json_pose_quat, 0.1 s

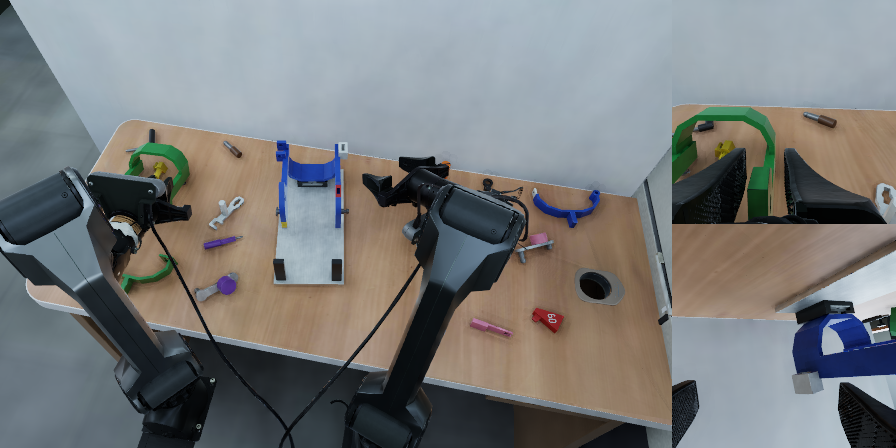R 448 -93 84, 54 76 -35, -75 63 22, 90. L 334 303 90, 96 3 -29, 4 -100 1, 26. Camera -178 -117 807, 56 11 -82, 20 -98 1
{"right": {"position": [0.448, -0.093, 0.084], "rotation": [0.472, -0.290, 0.770, 0.318], "gripper": 0.090}, "left": {"position": [0.334, 0.303, 0.090], "rotation": [0.006, -0.803, -0.018, -0.596], "gripper": 0.026}}

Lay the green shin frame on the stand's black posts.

{"right": {"rotation": [0.471, -0.291, 0.770, 0.317], "gripper": 0.091}, "left": {"position": [0.340, 0.305, 0.085], "rotation": [0.011, -0.808, -0.018, -0.588]}}
